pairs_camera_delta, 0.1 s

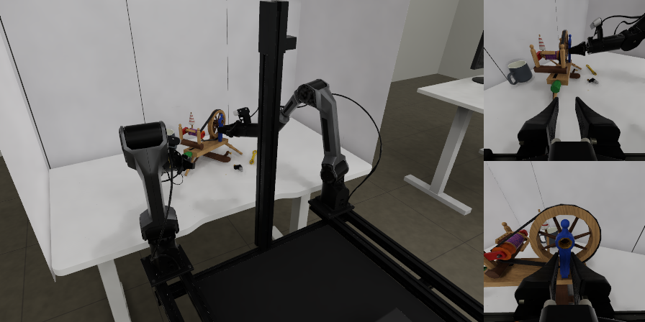R -80 -134 1374, -87 -8 48, 48 -29 83, 17. L -202 -6 1164, 31 -11 94, 94 19 -29, 29. Camera 705, 0 -87 -50

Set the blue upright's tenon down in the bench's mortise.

R: position x=+0 y=+10 z=+3 rotation rx=+0.0 ry=+0.1 rz=+0.0 grip=-14 | L: position x=+0 y=+0 z=+0 rotation rx=+0.0 ry=-0.1 rz=+0.1 grip=+1
